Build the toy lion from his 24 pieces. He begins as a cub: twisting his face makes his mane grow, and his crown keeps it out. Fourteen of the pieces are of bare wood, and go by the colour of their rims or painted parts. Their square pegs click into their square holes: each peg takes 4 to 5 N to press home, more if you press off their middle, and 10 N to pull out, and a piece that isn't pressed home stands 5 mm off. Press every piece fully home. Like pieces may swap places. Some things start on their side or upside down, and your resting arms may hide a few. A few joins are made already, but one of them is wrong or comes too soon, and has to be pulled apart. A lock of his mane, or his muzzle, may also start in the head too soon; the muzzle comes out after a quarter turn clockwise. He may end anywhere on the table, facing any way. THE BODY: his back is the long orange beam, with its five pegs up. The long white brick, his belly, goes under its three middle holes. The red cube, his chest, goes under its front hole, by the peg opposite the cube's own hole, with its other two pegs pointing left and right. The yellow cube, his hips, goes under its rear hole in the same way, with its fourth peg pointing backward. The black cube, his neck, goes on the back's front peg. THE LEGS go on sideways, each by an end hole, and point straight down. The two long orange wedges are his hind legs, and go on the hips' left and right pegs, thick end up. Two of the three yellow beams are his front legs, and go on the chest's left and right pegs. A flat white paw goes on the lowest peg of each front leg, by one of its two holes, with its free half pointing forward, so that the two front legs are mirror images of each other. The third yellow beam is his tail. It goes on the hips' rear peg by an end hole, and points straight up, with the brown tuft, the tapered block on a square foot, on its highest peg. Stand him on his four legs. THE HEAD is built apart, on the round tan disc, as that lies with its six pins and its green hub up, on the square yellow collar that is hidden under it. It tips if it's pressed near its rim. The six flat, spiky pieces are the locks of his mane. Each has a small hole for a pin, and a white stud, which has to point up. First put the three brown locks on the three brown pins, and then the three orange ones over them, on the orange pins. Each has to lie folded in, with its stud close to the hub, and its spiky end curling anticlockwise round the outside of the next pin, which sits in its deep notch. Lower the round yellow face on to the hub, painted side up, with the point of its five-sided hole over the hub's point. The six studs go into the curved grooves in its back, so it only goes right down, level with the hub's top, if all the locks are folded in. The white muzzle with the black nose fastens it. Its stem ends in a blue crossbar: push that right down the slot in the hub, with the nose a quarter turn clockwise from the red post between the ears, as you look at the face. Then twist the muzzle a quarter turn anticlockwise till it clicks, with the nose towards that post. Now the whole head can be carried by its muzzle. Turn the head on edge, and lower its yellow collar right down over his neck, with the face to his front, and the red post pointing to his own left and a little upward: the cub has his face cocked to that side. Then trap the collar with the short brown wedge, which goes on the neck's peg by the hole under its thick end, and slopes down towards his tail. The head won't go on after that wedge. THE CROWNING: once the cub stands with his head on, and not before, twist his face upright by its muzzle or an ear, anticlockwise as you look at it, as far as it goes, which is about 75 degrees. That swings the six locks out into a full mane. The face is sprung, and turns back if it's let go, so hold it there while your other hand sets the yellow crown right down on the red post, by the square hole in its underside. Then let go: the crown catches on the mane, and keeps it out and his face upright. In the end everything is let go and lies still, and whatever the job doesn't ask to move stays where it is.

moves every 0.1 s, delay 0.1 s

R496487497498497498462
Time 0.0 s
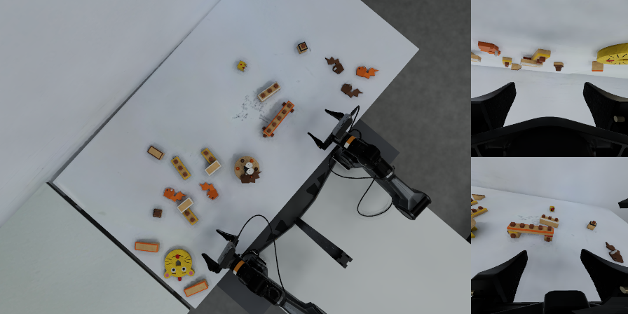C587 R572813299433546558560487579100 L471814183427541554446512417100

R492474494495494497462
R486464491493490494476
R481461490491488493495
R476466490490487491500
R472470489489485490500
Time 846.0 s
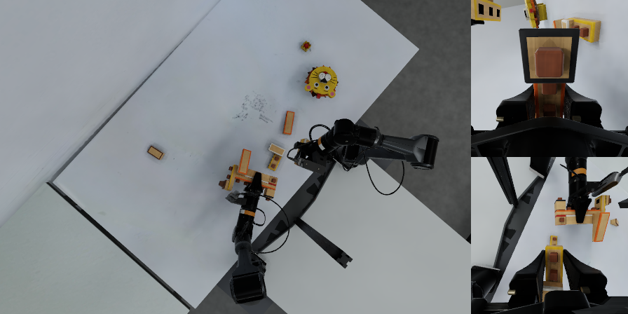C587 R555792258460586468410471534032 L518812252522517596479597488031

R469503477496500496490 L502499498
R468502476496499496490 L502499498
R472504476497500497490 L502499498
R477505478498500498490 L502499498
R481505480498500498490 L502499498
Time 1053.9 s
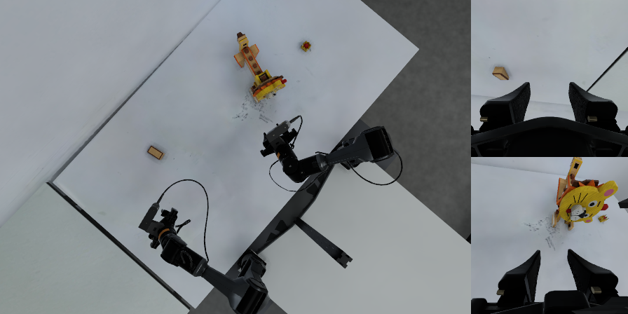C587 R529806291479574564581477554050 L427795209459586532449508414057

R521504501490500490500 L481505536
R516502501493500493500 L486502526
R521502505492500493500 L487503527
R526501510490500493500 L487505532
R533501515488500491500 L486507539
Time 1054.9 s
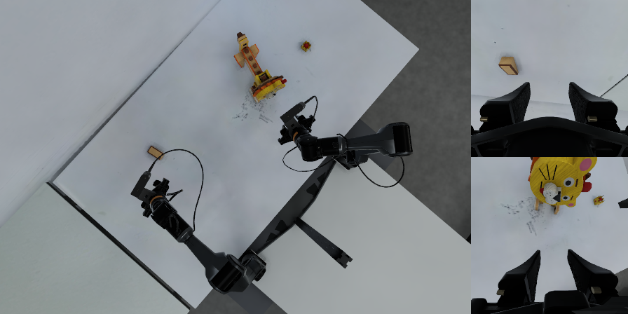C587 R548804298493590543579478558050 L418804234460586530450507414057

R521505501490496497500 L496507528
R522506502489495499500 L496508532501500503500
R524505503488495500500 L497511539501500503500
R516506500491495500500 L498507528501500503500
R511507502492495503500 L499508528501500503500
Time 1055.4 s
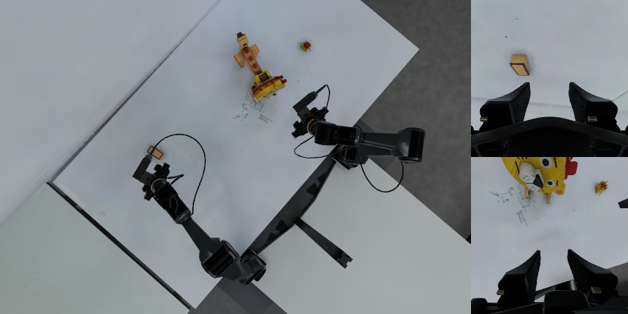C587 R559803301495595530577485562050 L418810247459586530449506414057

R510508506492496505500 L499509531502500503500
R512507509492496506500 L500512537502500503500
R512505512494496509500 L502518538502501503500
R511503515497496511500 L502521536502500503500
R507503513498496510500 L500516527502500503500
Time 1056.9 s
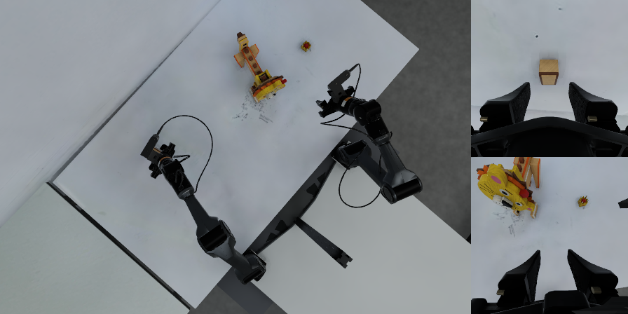C587 R575798319467588534576503564050 L419823265457585531449505414057

R503499509505501503500 L498494502
R502499508505502503500 L498494502
R502500508505502503500 L499494502
R502499508504502503500 L499495502
R501500507503501502500 L499495501
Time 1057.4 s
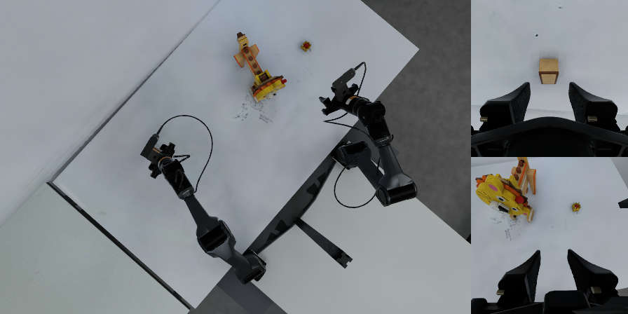C587 R577796322466585540578501563050 L419823265457585531449505414057

R499501504 L499494501
R498502503 L499495501
R498502503 L499495501
R497503503 L499495501
R497503503 L499495501
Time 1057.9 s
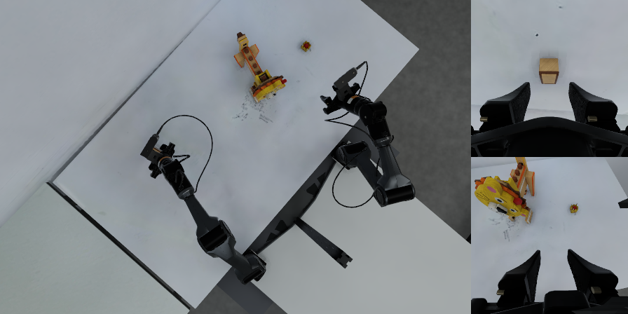C587 R578796323466584542578500563050 L419823265457585531449506414057

R497503502 L499495501
R497503502 L499495501
R497503502 L499495501
R497503502 L499495501
R497503502 L499495501
R497503502 L499496501
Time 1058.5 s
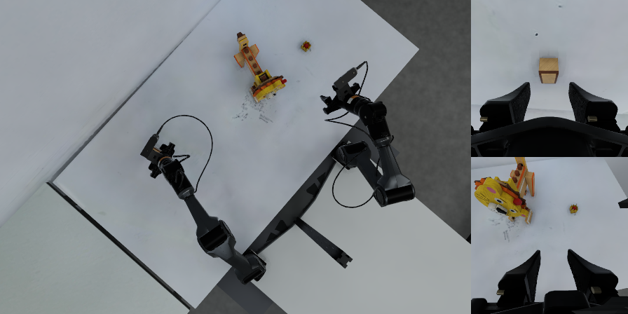C587 R578796323466584542578500563050 L419822265457585531449505414057

R498502501 L499496501
L500496501
L500496501
L499496501
L499496501
L499496501
L499496500
L499496500
L499497500
L500497500
L500497500
L499496500
L500497500
L500497500
L499500501
L498503501
L497505501
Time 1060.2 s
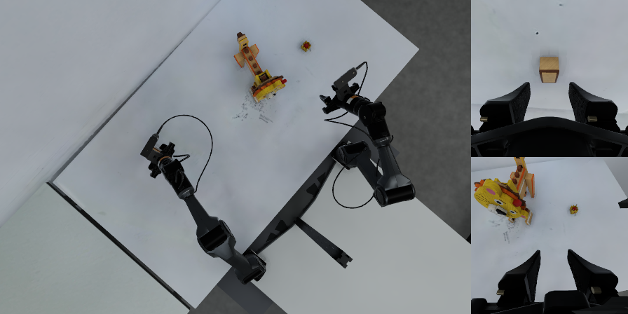C587 R577796324465583543578501562050 L419822266456584532449506414057

L497508501
L496511500
L496512499
L495512499
L495512498
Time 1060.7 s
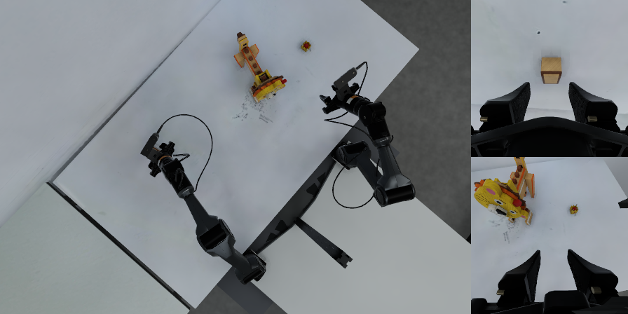C587 R577796324465583543578501562050 L418824267456584533448506415057

L494513497
L494512497
L494512497
L494512497
L494513497
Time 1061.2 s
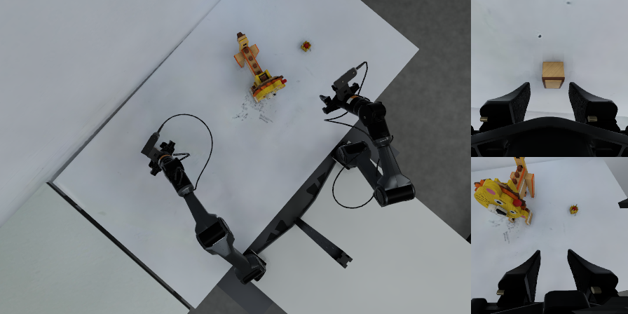C587 R577796324465583543578501562050 L418827268456584533448506415057

L495510496
L494509497
L494510497
L494510496
L494509497
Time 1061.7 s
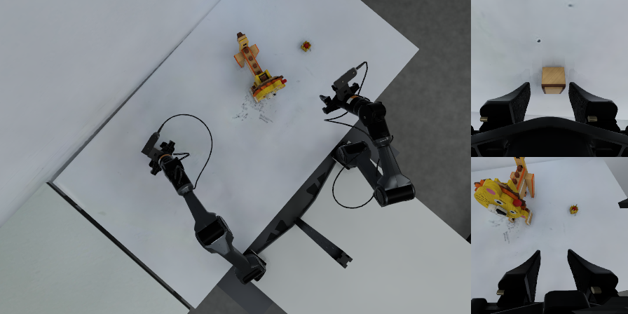C587 R577796324465583543578501562050 L417831268456584533448506415057

L494509497
L495507497
L495505497
L495503496
L495502496
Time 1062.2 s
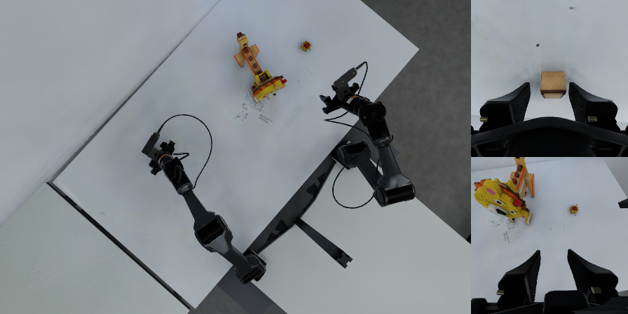C587 R577796324465583543578501562050 L417833268457584532448506415057

L496502496
L496502496
L496502496
L496502496
L496502496
L496502496
L496502496
L497502497
L499502499
L500502499
hold
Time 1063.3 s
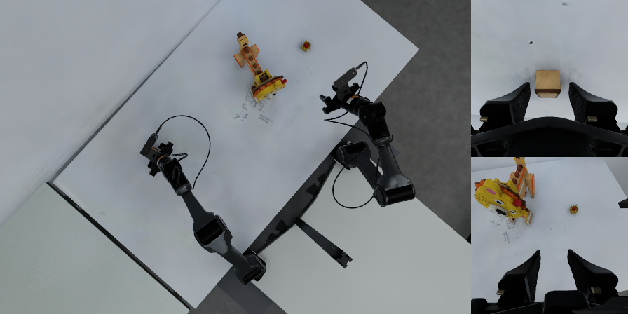C587 R577796324465583543578501562050 L415833267456584532449506414057

hold
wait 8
L500501500500500500460
L500500501500500500460
L500500500500500500460
L500500500500500500469
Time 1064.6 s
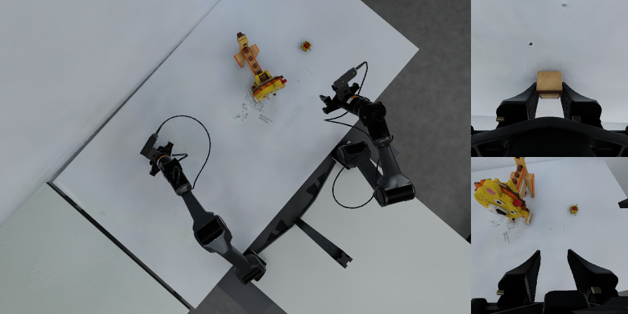C587 R577796324465583543578501562050 L415833267456584532449506414031

L500500500500500500469
L500500500500500500469
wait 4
L505488503500501500490
L510476507500502499490
L521473515500506499490
L531472524500509500490
L530478523501509500490
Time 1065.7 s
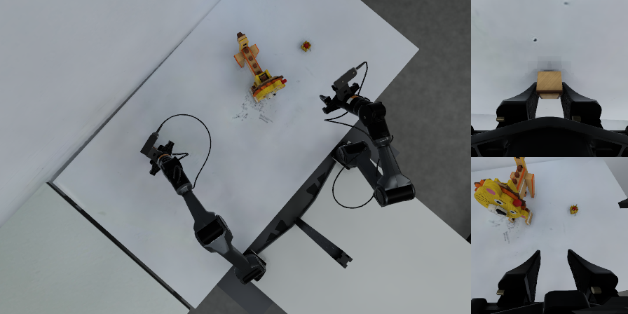C587 R577796324465583543578501562050 L417830269457585532447505415031

L534483524501509500490
L536485524501509499490
L537485525502510499490
L540485526502511500490
L542485526502511500490
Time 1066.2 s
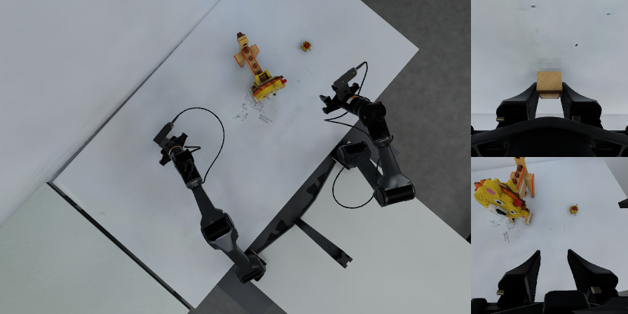C587 R577796324465583543578501562050 L431826279462585537435504424031

L542485525502511500490
L543486523502511499490
L544486522501511499490
L542486521501510499490
L544489520501511500490
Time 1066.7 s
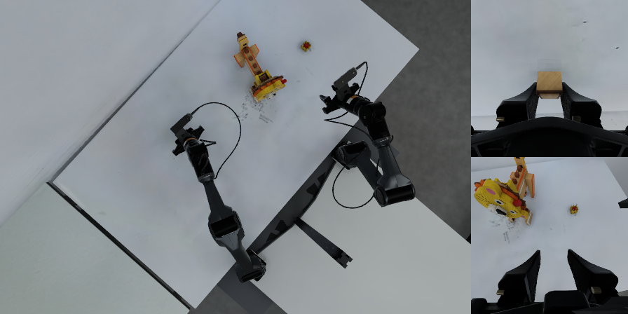C587 R577796324465583543578501562050 L445825288467585542426504433031

L545494519501511499490
L545498517501511499490
L546500516501511499490
L547501516501511499490
L546500516502511499490
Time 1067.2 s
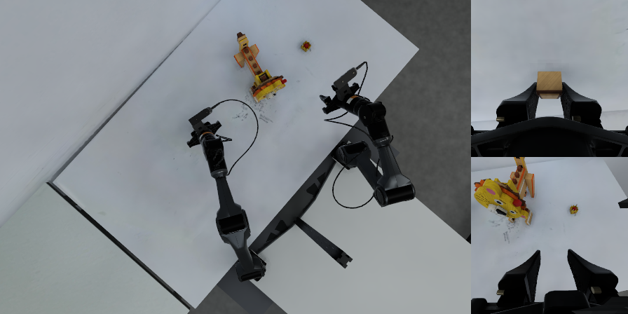C587 R577796324465583543578501562050 L461825295473585546417504444031

L547500514502511499490
L548502513501512499490
L546501512501511499490
L545502510501511499490
L541503508501510500490
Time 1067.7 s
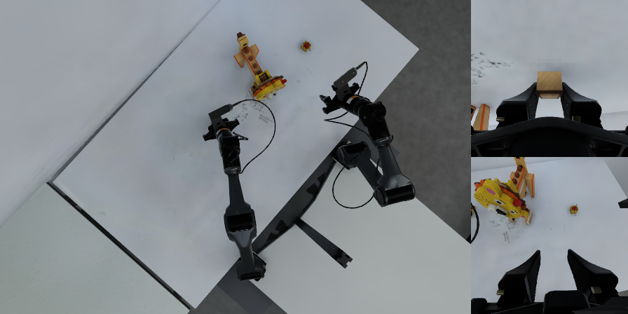C587 R577796324465583543578501562050 L477826301480584550410504456031

L536505507500509500490
L528503506501507500490
L522504504501505499490
L517506503501504499490
L515507503500503499490
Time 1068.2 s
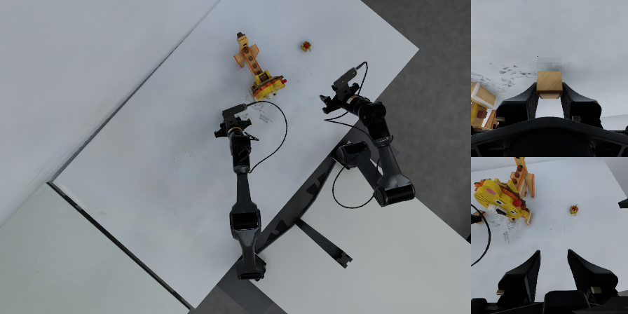C587 R577796324465583543578501562050 L488829303485584552407505465031

L514506503
L512504502
L509503502
L507504502
L506507502
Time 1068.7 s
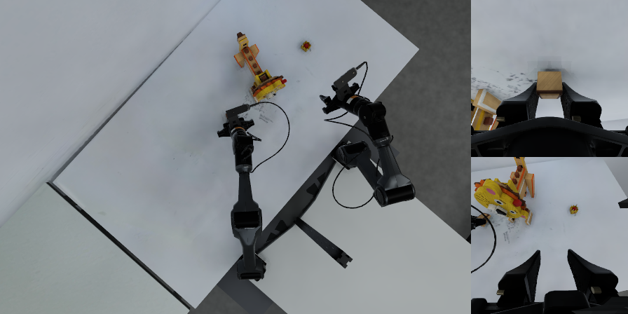C587 R577796324465583543578501562050 L491831303486585551406505466031

L505507502
L505504502
L505500501
L505500501
L505500501
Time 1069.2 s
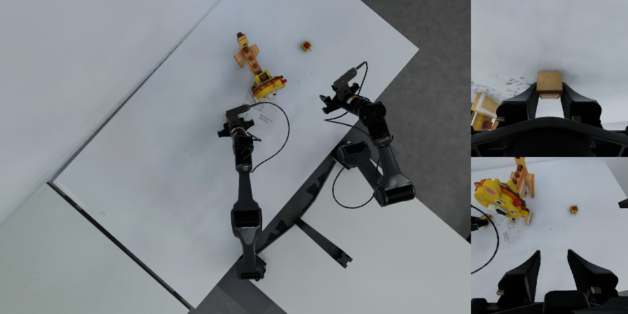C587 R577796324465583543578501562050 L491833304486584552406505466031

L505500500
L505500500
L505500500
L505500500
L505500500
L505500500
L505500500
L504500500
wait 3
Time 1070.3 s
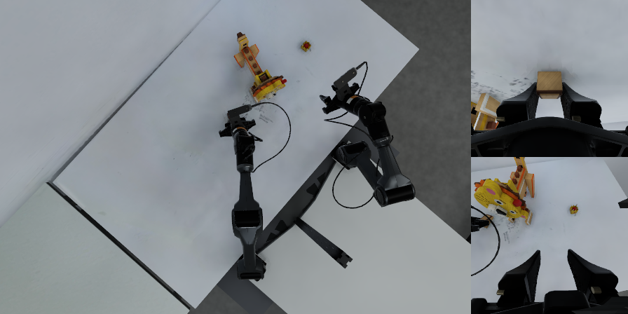C587 R577796324465583543578501562050 L492833304486584552406505467031

hold
L499500500500500500526
L499500500500500500526
L499500500500500500521
hold
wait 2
